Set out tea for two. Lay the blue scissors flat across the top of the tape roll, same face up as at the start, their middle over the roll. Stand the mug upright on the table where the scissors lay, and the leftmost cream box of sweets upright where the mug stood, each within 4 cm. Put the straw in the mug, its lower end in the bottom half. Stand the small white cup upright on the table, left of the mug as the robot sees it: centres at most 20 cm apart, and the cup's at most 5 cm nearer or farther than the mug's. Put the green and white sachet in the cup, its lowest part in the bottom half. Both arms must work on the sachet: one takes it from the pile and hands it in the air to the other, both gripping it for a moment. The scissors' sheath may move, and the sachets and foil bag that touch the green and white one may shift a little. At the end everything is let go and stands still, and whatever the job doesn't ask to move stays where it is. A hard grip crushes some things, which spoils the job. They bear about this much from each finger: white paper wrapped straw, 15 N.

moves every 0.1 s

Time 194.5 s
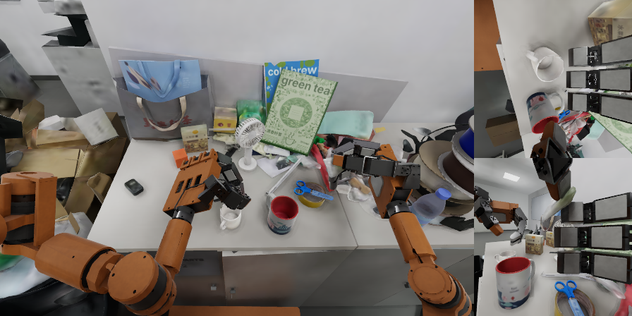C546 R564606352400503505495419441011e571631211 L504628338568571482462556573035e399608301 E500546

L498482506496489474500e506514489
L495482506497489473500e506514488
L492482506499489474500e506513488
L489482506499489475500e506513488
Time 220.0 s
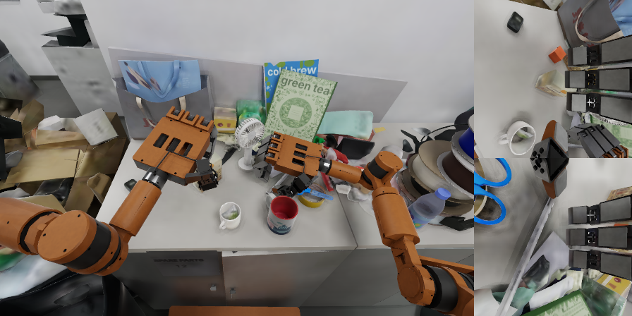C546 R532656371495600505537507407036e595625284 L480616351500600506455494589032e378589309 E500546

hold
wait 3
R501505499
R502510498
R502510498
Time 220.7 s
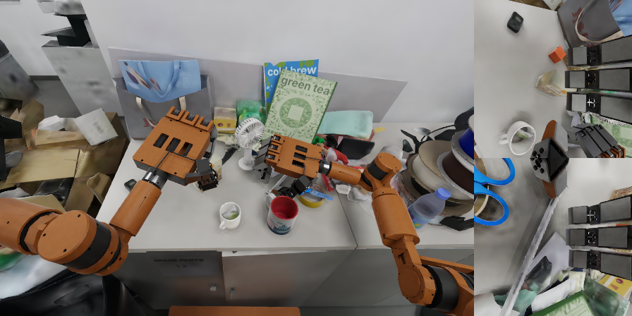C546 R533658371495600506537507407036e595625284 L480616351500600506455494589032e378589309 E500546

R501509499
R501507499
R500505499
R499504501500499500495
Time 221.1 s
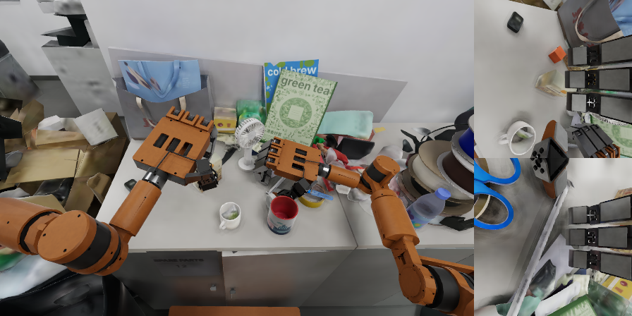C546 R533661370495600506538507408033e596625284 L480616351500600506455494589032e378589309 E500546

R498504502500499500495
R499502501500500500495
R500501500500500500495
R500501500500500500495
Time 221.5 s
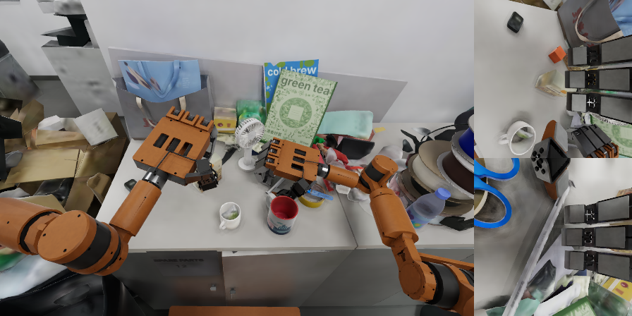C546 R532662371495600506538507408022e596624285 L480616351500600506455494589032e378589309 E500546

R500500500500500500495
R500500500500500500495
R500500500500500500495
hold
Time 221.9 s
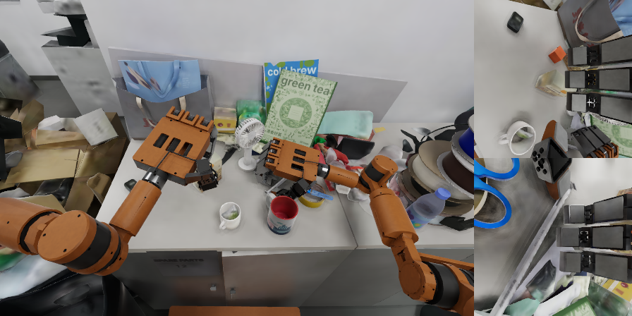C546 R532662371495600506538507408017e596624285 L480616351500600506455494589032e378589309 E500546

R500500500500500500495
R500500500500500500495
hold
hold
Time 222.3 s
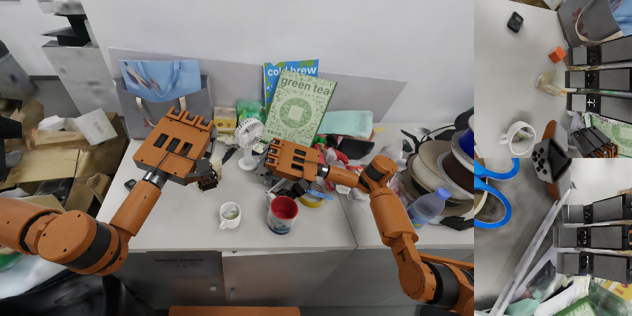C546 R532662371495600506538507408012e596624285 L480616351500600506455494589032e378589309 E500546

hold
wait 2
R500498500
R500495500
R500489500
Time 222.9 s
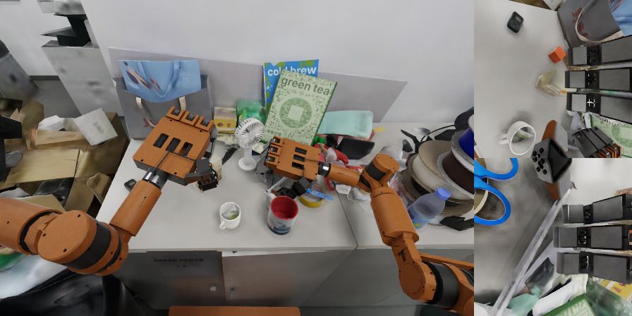C546 R533659371495600506538508408012e596624285 L480616351500600506455494589032e378589309 E500546

R500483500
R500472498
R500465496
R500479498
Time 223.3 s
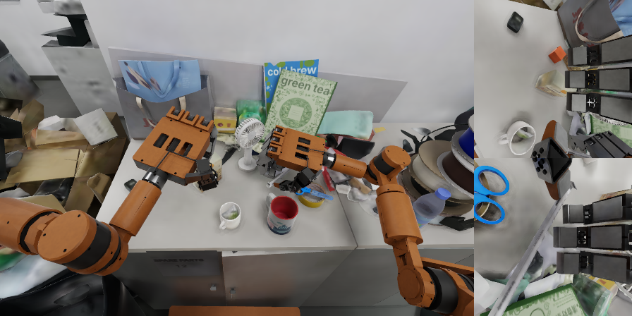C546 R533648370495600506538508408012e595625283 L480616351500600506455494589032e378589309 E500546

R500495500
hold
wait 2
R500498501e501500500
R499491503499501501500e504500501
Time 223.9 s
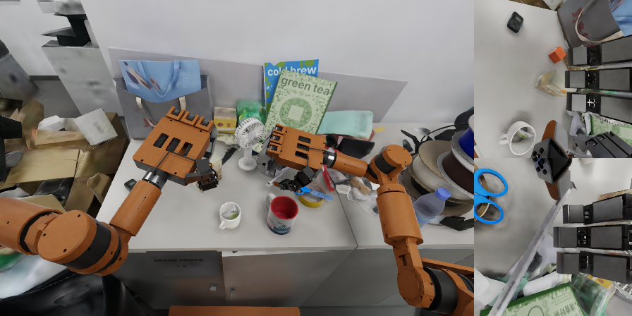C546 R532647370495600505538507408012e595625283 L480616351500600506455494589032e378589309 E500546

R497480506499502503500e508500502
R496470507499502505500e513499504
R493463505497501506500e517498505
R489457501495500508500e521497506
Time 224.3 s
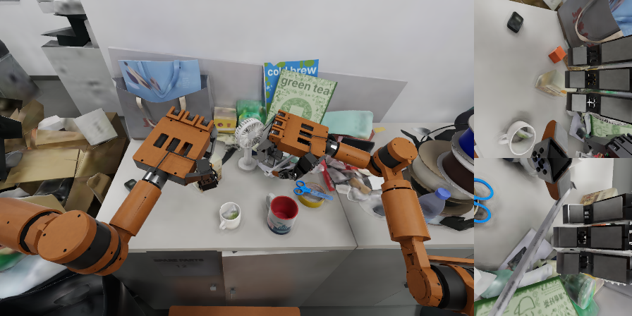C546 R530634372487599501536506407012e601625284 L480616351500600506455494589032e378589309 E500546

R486452495494499509500e524497506
R483451487491497511500e527496505
R480453479488495512500e529495505
R479457471484494512500e531494503
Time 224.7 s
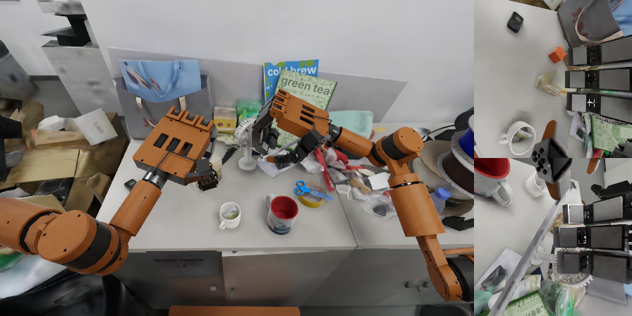C546 R522613364471594484541497409012e613623286 L480616351500600506455494589032e378589309 E500546

R481461465481493512500e532493502
R484466461478492512500e533492501
R488473460474492511500e534490500
R492478464471493510500e532490499
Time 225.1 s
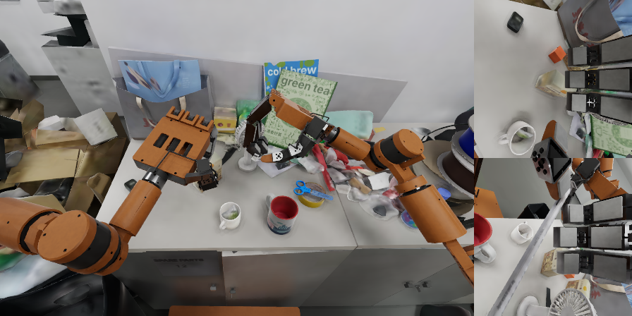C546 R515599347460575448554473420012e626620286 L480616351500600506455494589032e378589309 E500546

R496484469469493509500e531489498
R500490475469495508500e529489498
R503495481469497507500e528489496
R505497487471498506500e523490496
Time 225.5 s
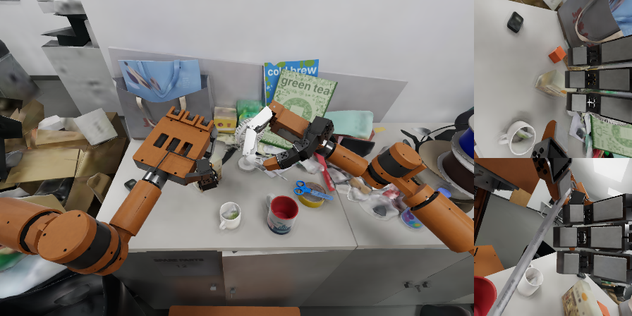C546 R515595337458538418564448443012e638615285 L480616351500600506455494589032e378589309 E500546

R507502494474499504500e520491496
R506504497479500503500e516492497
R505504499484501503500e511494497
R503502500491500502500e506497498
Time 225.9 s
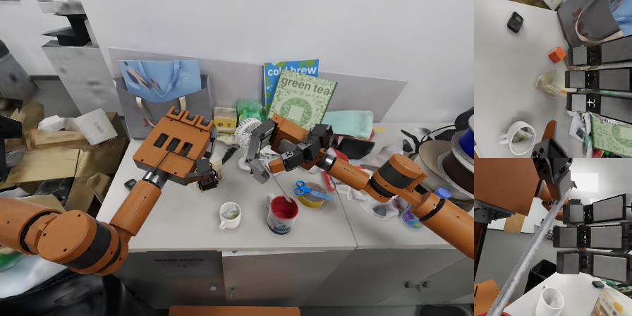C546 R517596335457512410567438460012e644612283 L480616351500600506455494589032e378589309 E500546

R501501501496500500500e502499500
hold
hold
hold
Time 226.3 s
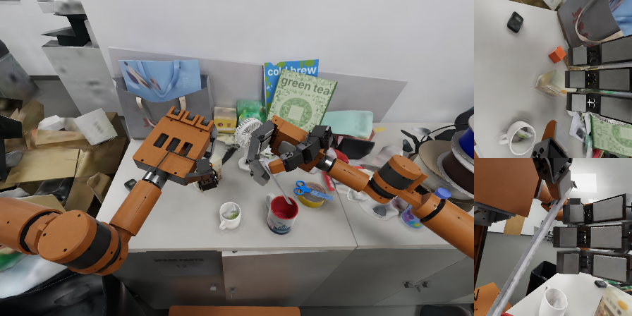C546 R517597336457510410567436461012e645612283 L480616351500600506455494589032e378589309 E500546

hold
R500506500
R500512499
R500514500
R500514500
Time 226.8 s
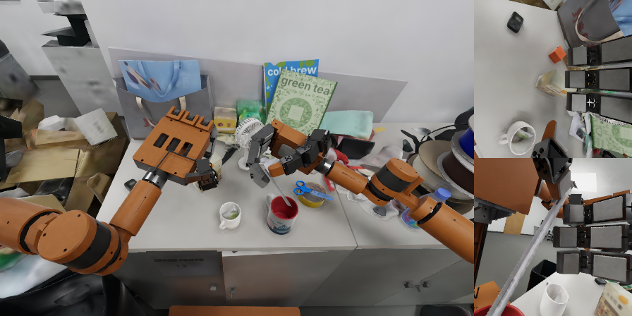C546 R518601336457510410567437461012e643614282 L480616351500600506455494589032e378589309 E500546

R500514500
R500514499
R500514500
R500510500
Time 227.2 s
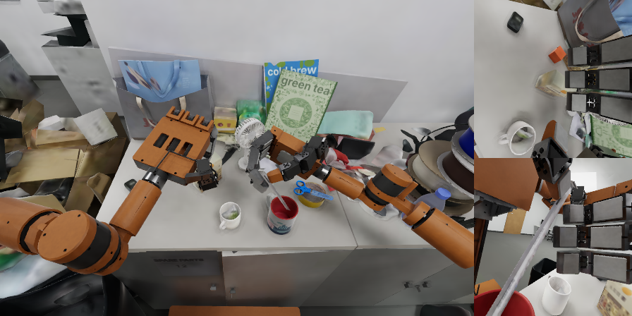C546 R518606336457510410567437461012e641618280 L480616351500600506455494589032e378589309 E500546

R500510500
R500513500
R500514499
R499514499
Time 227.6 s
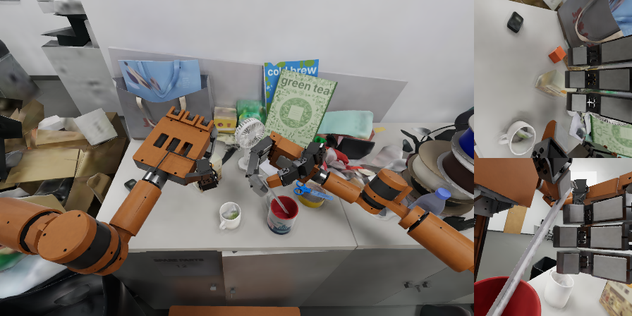C546 R518611336457510410567437461012e639620278 L480616351500600506455494589032e378589309 E500546

R499509500e492509494
R500509500e492509494
R500514500
R500514499
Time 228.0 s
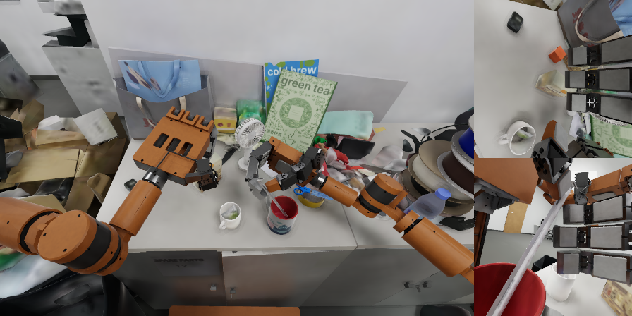C546 R518616336457510410567437461012e636623276 L480616351500600506455494589032e378589309 E500546

R500508499
R500505500
R500506500
R500503500500500500517
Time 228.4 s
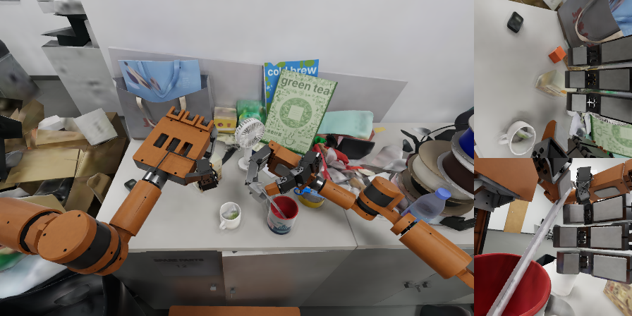C546 R518619336457510410567436461018e635624275 L480616351500600506455494589032e378589309 E500546

R499501500500500500517
hold
hold
hold
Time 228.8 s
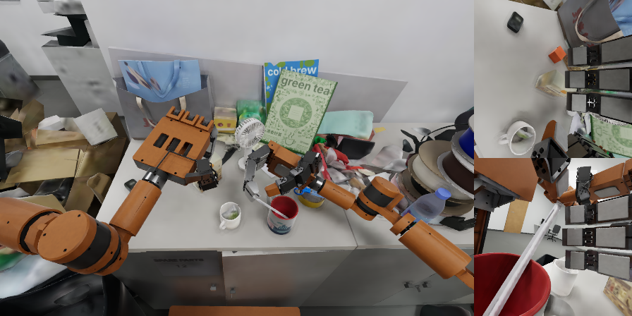C546 R517619336457510410567437461028e634624275 L480616351500600506455494589032e378589309 E500546

hold
hold
R501500501500500500519
R503500503500500500519
R507494510500500500507
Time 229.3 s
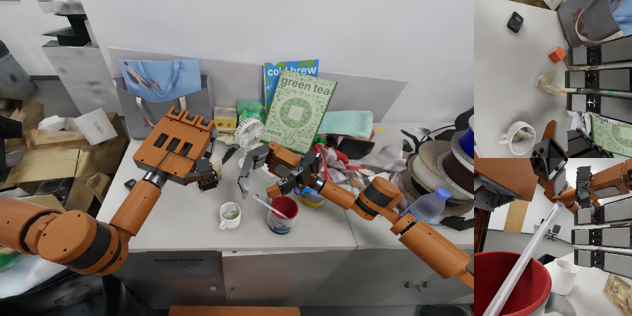C546 R518619336457510410567436461048e634624275 L480616351500600506455494589032e378589309 E500546

R510488516
R512482520
R514478523
R515475523
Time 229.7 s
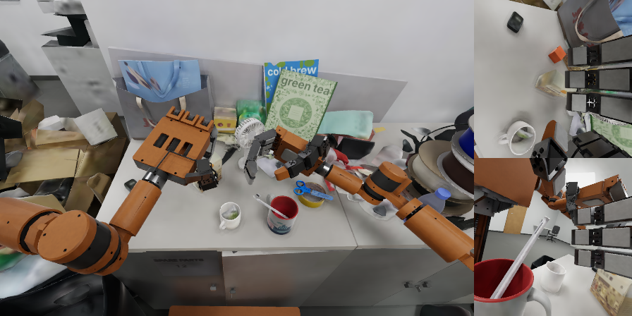C546 R523611346457509410567437461049e637619281 L480616351500600506455494589032e378589309 E500546

R515474523
R508485513
R502497504
hold
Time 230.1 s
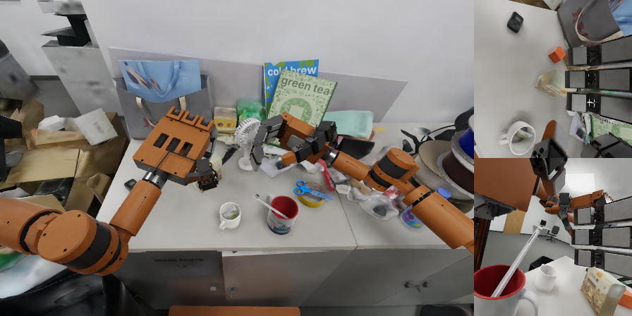C546 R527605351457510410567437461049e638615285 L480616351500600506455494589032e378589309 E500546

hold
hold
hold
hold
